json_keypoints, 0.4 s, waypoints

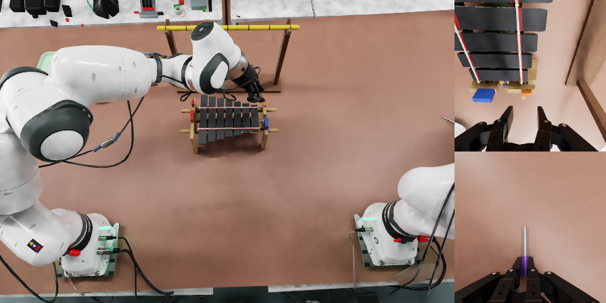R 383 -946 16, 26 33 -91, 78 -62 0, 12. L 443 -107 201, -1 -51 -86, 100 -2 0, 40. Camera -90 16 1039, 36 1 -93, -3 -100 -2
{"right": {"points": [351.5, -986.2, 124.7, 370.1, -936.5, 15.9, 395.4, -956.5, 15.8]}, "left": {"points": [444.2, -46.0, 304.5, 473.1, -107.2, 200.9, 412.7, -105.9, 200.9]}}

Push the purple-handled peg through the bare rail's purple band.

{"right": {"points": [351.6, -984.3, 124.7, 375.0, -938.3, 15.9, 390.7, -950.7, 15.8]}, "left": {"points": [442.7, -43.9, 303.0, 471.2, -105.5, 199.5, 411.2, -104.1, 199.6]}}
